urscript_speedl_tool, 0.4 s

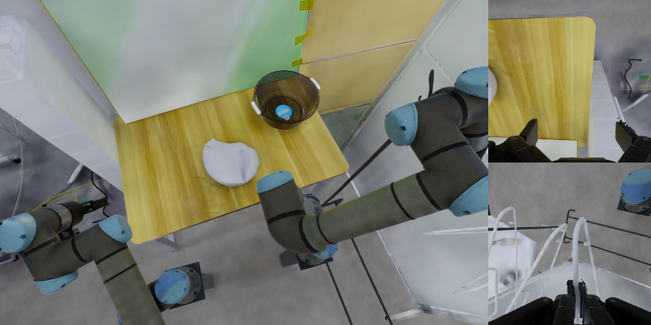R 520 605 203, 31 88 -36, -42 47 77, 6. L -516 825 231, -6 88 46, -95 9 -30, 88. Camera 1250, 0 90 43, 100 0 0

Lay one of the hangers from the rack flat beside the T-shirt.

speedl(in_tool([0.192, 0.127, -0.052, -0.10, 0.10, 0.07]), a=5) # right
rq_move(255) # right
speedl(in_tool([0.000, 0.000, 0.000, 0.00, 0.00, 0.00]), a=5) # left
rq_move(1) # left
